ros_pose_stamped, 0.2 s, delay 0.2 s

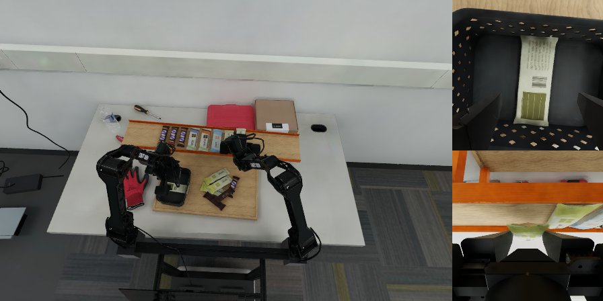R 474 -92 201, 81 -2 -58, 3 100 0, 44. L 283 231 105, 0 -25 -97, -100 1 0, 65. Camera -164 -39 1213, 51 1 -86, 7 -100 3
right_pose: {position: {x: 0.4739, y: -0.0921, z: 0.2006}, orientation: {x: 0.011, y: 0.890, z: -0.007, w: 0.456}}
right_gripper: {position: 0.0437}
left_pose: {position: {x: 0.2833, y: 0.2310, z: 0.1054}, orientation: {x: 0.698, y: -0.705, z: 0.089, w: 0.088}}
left_gripper: {position: 0.0649}

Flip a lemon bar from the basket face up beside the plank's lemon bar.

right_pose: {position: {x: 0.4738, y: -0.0920, z: 0.2003}, orientation: {x: 0.011, y: 0.890, z: -0.007, w: 0.456}}
right_gripper: {position: 0.0291}
left_pose: {position: {x: 0.2830, y: 0.2326, z: 0.0962}, orientation: {x: 0.660, y: -0.746, z: 0.065, w: 0.060}}
left_gripper: {position: 0.0655}
